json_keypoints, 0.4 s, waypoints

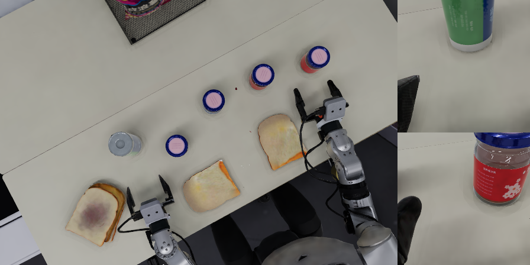R 348 -264 53, 94 -17 -30, -18 -98 -2, 83. L 323 259 54, 94 -5 -34, -10 -99 -11, 83. Camera 339 91 986, 5 -2 -100, -45 -90 0
{"right": {"points": [235.8, -244.3, 89.2, 357.8, -213.9, 54.1, 339.2, -315.0, 52.3]}, "left": {"points": [210.6, 265.0, 95.2, 318.3, 207.5, 48.7, 328.2, 309.8, 59.9]}}

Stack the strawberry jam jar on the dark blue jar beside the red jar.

{"right": {"points": [247.6, -147.8, 82.5, 365.2, -98.2, 55.3, 363.8, -201.0, 55.8]}}
